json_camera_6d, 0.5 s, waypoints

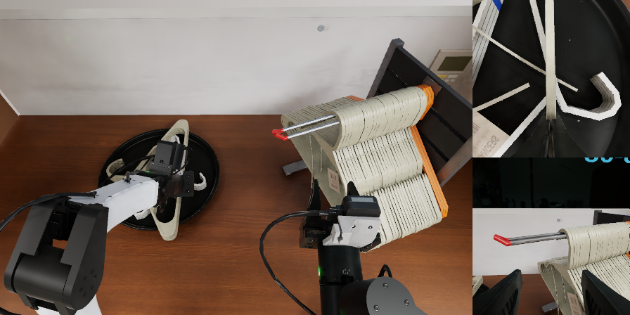R 153 49 479, 7 -87 48, 100 5 -6, 52. L -158 71 859, 2 5 100, 100 -2 -2, 4. Camera 779, -1 -60 -80
{"right": {"position": [0.153, 0.049, 0.479], "rotation": [-0.024, -0.484, -0.875, 0.997, 0.052, -0.056], "gripper": 0.052}, "left": {"position": [-0.158, 0.071, 0.859], "rotation": [-0.015, -0.999, 0.048, 1.000, -0.016, -0.023], "gripper": 0.004}}

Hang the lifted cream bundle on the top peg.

{"right": {"position": [0.153, 0.049, 0.480], "rotation": [-0.031, -0.487, -0.873, 0.997, 0.051, -0.064], "gripper": 0.052}, "left": {"position": [-0.158, 0.054, 0.836], "rotation": [-0.013, -0.999, 0.050, 1.000, -0.014, -0.020], "gripper": 0.000}}
